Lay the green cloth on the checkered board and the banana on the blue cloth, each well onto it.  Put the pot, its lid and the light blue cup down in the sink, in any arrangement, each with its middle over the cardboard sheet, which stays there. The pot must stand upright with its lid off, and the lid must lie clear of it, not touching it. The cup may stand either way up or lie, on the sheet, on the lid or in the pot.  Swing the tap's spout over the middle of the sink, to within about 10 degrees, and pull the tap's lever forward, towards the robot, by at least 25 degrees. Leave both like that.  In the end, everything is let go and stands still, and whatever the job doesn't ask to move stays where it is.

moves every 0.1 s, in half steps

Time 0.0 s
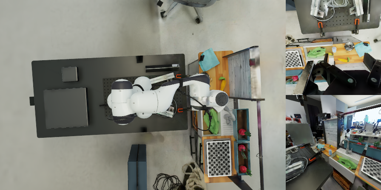C591 R592873244496600500501500600085e476786240

R511526489500488500500
R523552480499476499500
R530568473499468499500
R535584465499464499500
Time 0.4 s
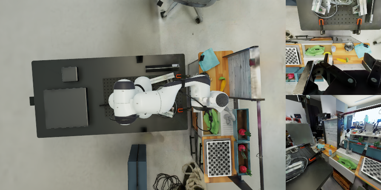C591 R594877243497600500494500600085e479786240

R537590460499460499500
R535582465497460497500
R535584465497460497500
R537584466497458497500
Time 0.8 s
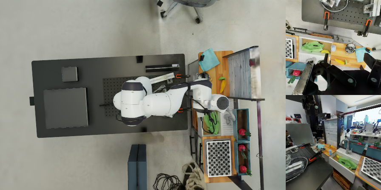C591 R600891237498600499474500597085e489784239

R534580469497460497500
R534582466497458497500
R535584465497456497500
R534580466497460497500
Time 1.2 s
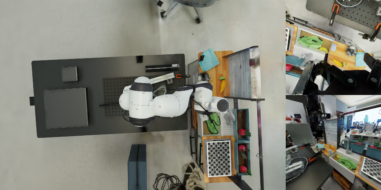C591 R605902233499600498456501590085e499783238

R534582466497460497494
R537584466496458496494
R535578467496460496500
R537582466496458499500
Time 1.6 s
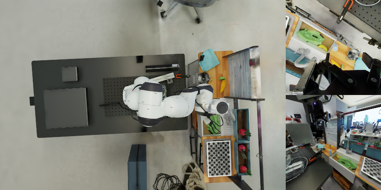C591 R610914228501600497441503580079e511783238

R538582465496458499500
R541576467497460497500
R545580466497460497500
R550582467500460497500
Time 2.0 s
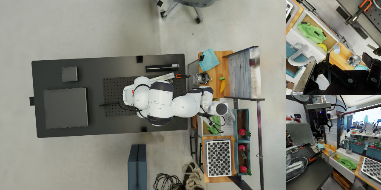C591 R614925223502600496426505567079e523786239

R548578469500462497500
R548582466500462497500
R548584460500460497500
R547578462500462497500
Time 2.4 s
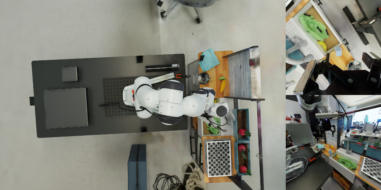C591 R619937219504600496414505552079e536791239

R548582463500462497500
R550584465500460497500
R548580469500462497500
R548584469500462497495
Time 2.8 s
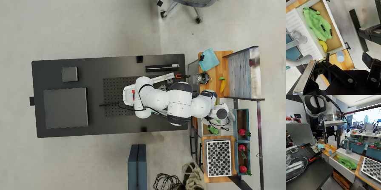C591 R624948214505600496406506534079e547798237

R550586467501462496495
R550580470501464496500
R550584467501462496500
R551586466501460496500
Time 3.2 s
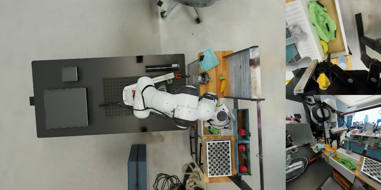C591 R629960209506600497402507516074e557806232

R550582470501462496500
R550584467501462496500
R551586466500460494500
R550580467500460494500
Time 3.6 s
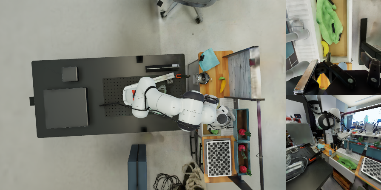C591 R634971205507600498400507498074e564816226

R550584467499460496500
R550584467499460496500
R547580470500462494500
R538560479501472496500
